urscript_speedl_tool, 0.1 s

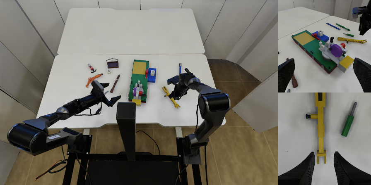R 257 886 482, 1 100 6, 88 -4 47, 31. L -128 769 449, 70 36 61, 66 -1 -75, 99. Camera 968, 2 87 50, 100 -2 0

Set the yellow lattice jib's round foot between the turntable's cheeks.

speedl(in_tool([0.002, -0.003, 0.031, -0.01, -0.06, 0.03]), a=5) # right
rq_move(176) # right
speedl(in_tool([0.000, 0.000, 0.000, 0.00, 0.00, 0.00]), a=5) # left
rq_move(0) # left
